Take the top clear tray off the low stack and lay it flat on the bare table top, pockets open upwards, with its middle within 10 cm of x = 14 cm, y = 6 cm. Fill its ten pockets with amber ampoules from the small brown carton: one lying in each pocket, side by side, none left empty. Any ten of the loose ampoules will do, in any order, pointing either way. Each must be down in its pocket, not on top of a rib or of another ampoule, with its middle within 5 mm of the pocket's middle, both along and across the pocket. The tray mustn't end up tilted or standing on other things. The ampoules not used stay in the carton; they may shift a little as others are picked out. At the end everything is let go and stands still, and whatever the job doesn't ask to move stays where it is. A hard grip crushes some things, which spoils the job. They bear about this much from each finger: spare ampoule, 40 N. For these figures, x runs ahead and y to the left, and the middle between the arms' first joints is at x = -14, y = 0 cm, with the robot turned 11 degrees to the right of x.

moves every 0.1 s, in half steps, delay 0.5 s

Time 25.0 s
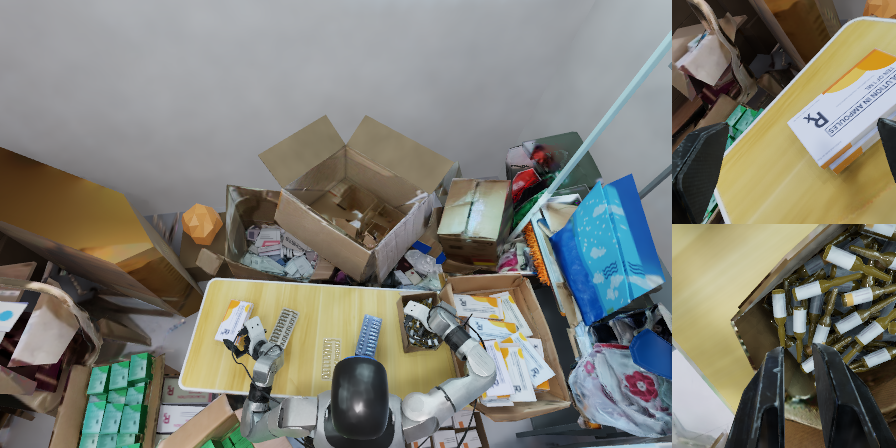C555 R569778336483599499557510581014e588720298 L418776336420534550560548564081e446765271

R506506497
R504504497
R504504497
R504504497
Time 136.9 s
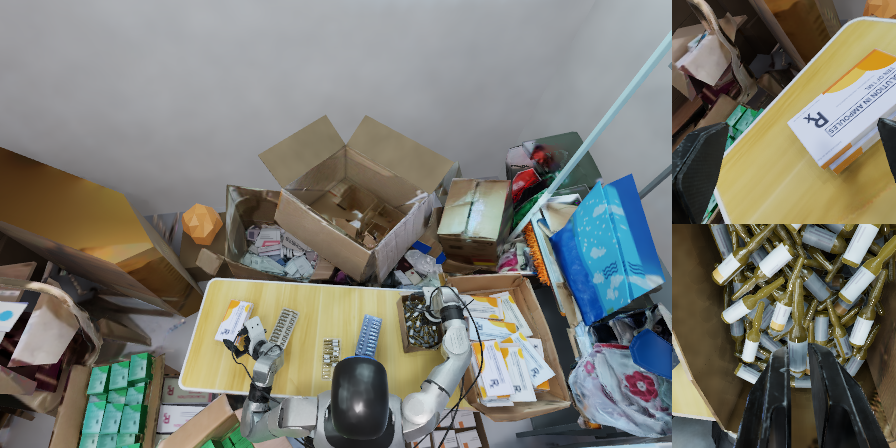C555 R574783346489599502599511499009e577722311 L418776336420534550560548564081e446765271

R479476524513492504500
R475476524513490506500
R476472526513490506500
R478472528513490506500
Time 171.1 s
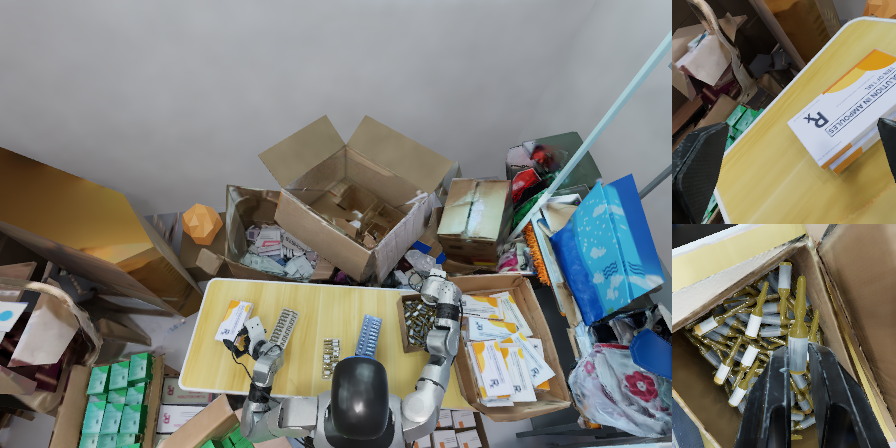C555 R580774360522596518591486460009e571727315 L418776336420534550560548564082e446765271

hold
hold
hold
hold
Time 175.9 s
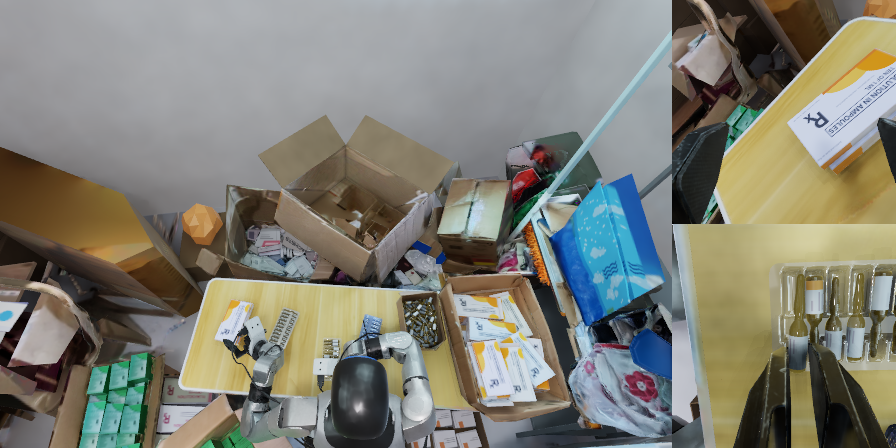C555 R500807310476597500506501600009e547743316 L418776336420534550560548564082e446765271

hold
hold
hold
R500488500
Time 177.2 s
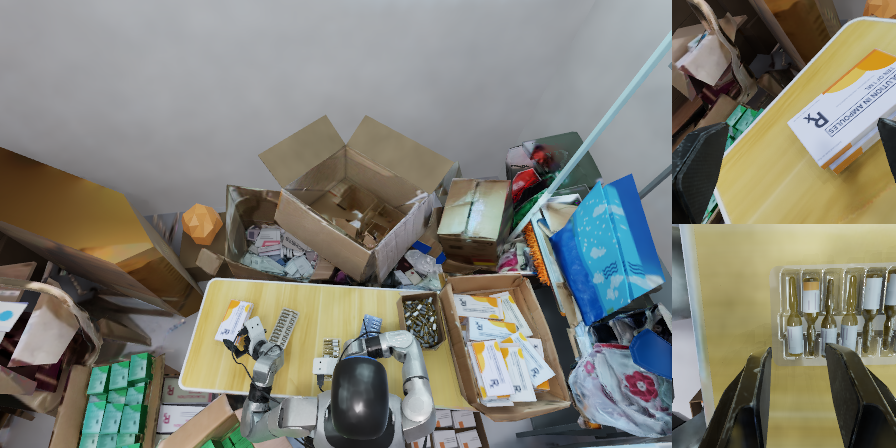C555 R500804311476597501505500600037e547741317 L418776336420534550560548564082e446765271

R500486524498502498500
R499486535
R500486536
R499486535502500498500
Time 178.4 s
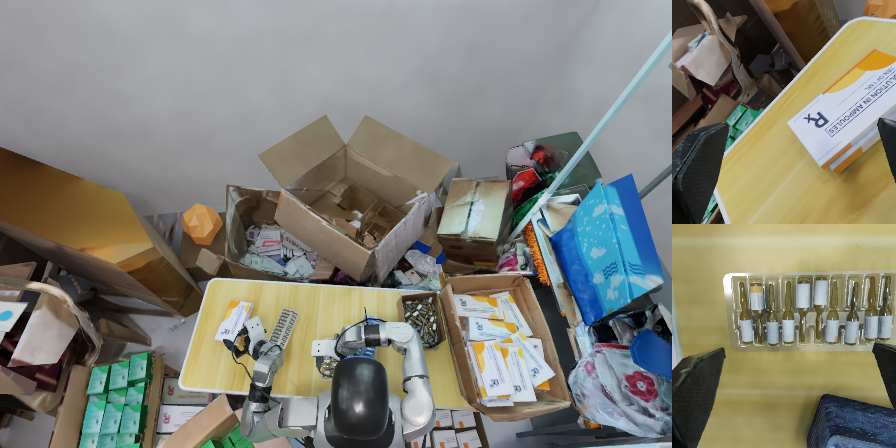C555 R499796321478597498505503600082e545732320 L418776336420534550560548564082e446765271

R499492520504502497500
R499492518
R499492518
R501492518
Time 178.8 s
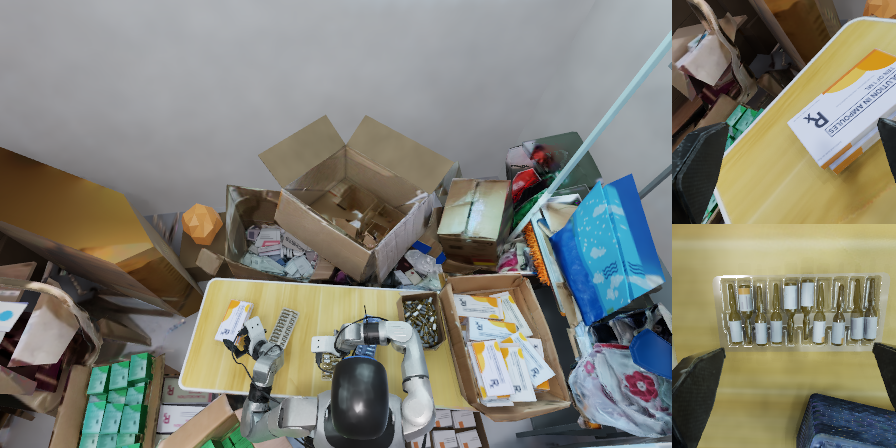C555 R499795323478597498504503600082e545730320 L418776336420534550560548564082e446765271

R501492518
R499490518
R499490518
R499492520
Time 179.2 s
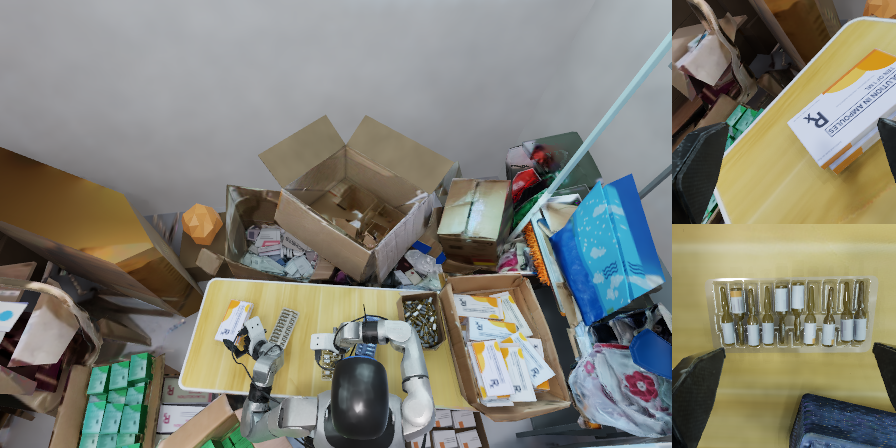C555 R499795325478598499505503600082e544729320 L418776336420534550560548564082e446765271

R499492518
R499492516
R500492514
R500494510
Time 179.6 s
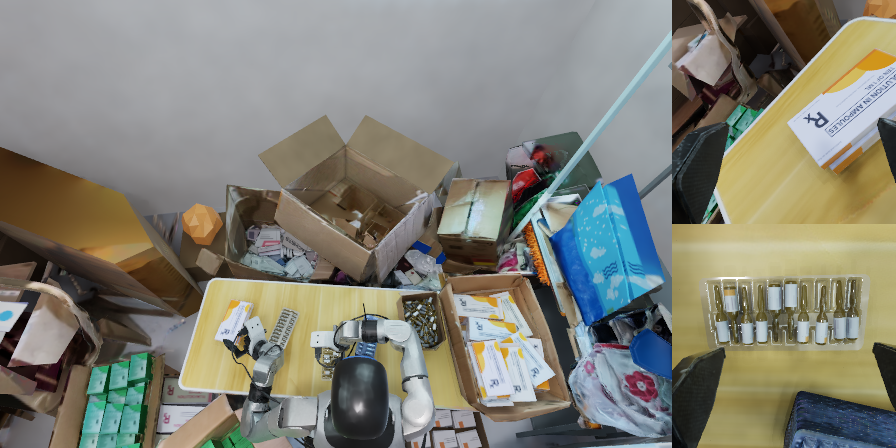C555 R499794327479598498505503600082e543728320 L418776336420534550560548564082e446765271

R500494510
R500494510
R500494510
R499496508
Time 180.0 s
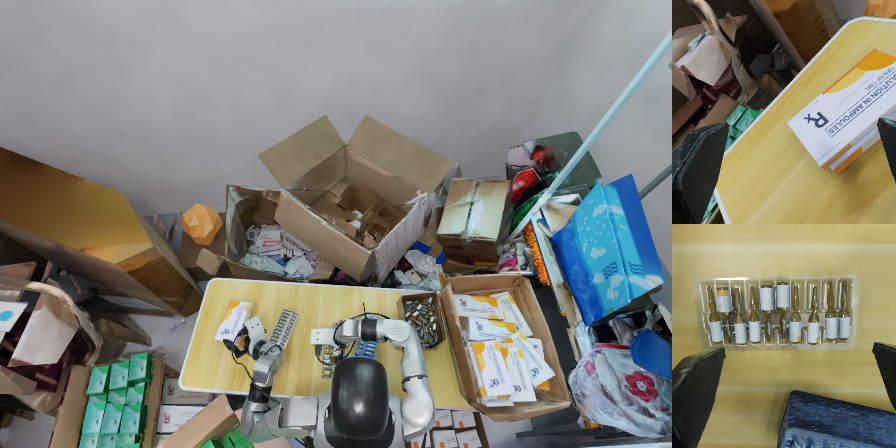C555 R499794328479598498505503600082e543728320 L418776336420534550560548564082e446765271

R501496504
hold
hold
hold
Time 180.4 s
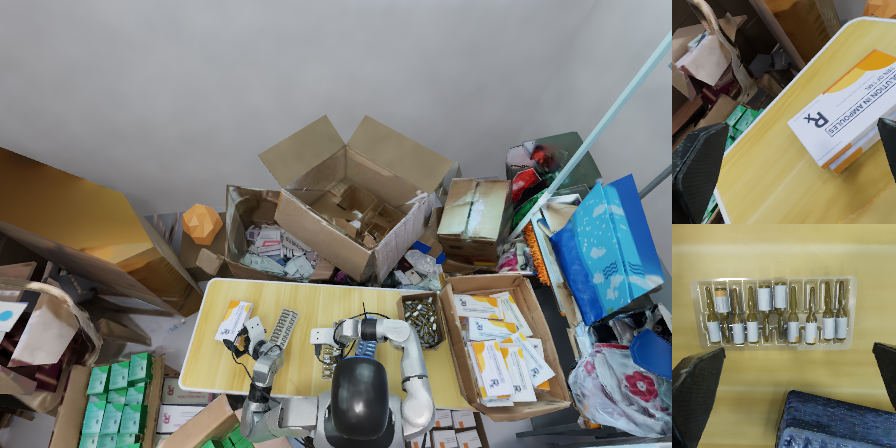C555 R499793329479598499505502600082e543727320 L418776336420534550560548564082e446765271

hold
hold
hold
hold
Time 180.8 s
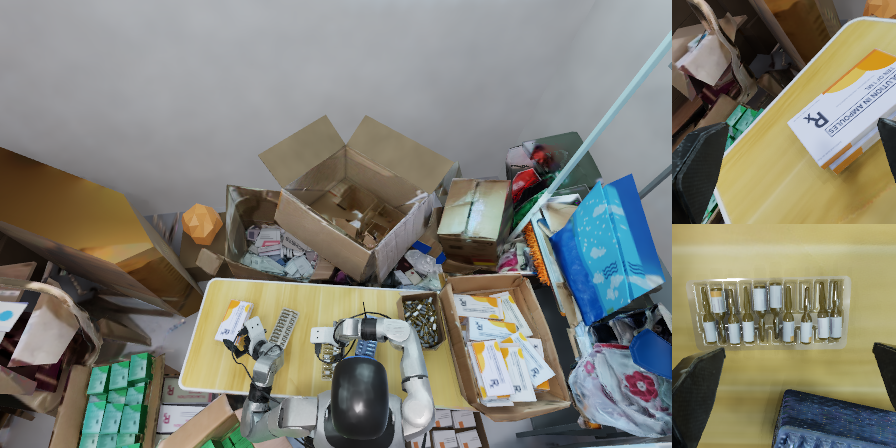C555 R499793330479598500505501600082e543727320 L418776336420534550560548564082e446765271

hold
hold
hold
hold
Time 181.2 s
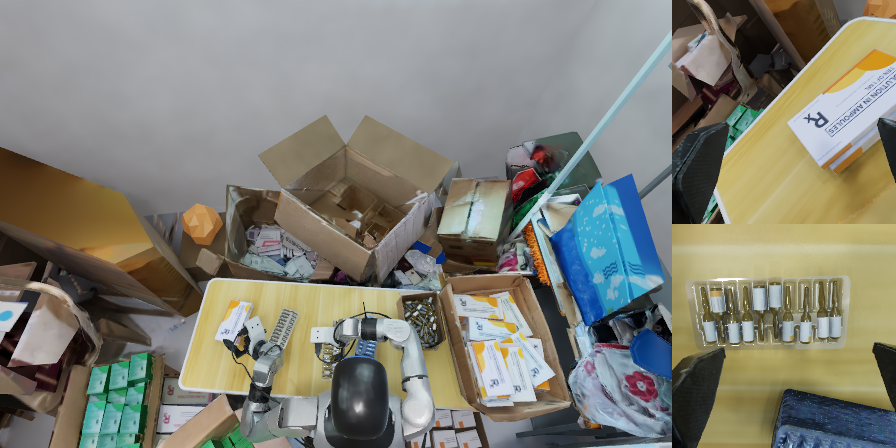C555 R499793330479598500505501600082e543727320 L418776336420534550560548564082e446765271

hold
hold
hold
hold
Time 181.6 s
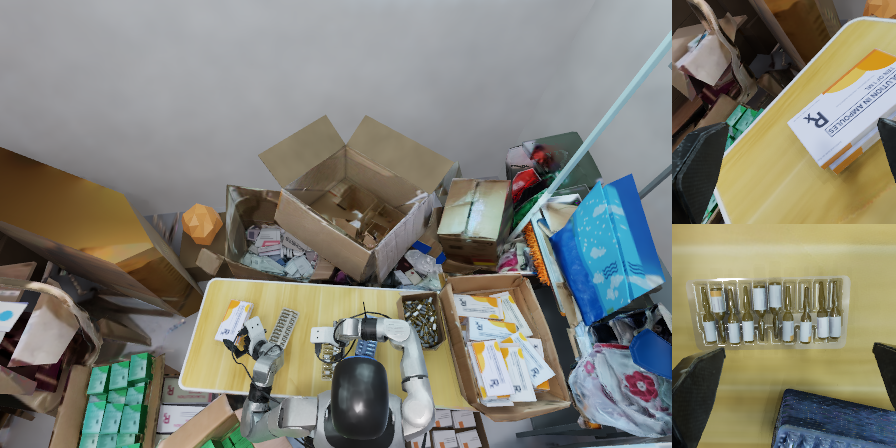C555 R499793330479598500505501600082e543727320 L418776336420534550560548564082e446765271

done
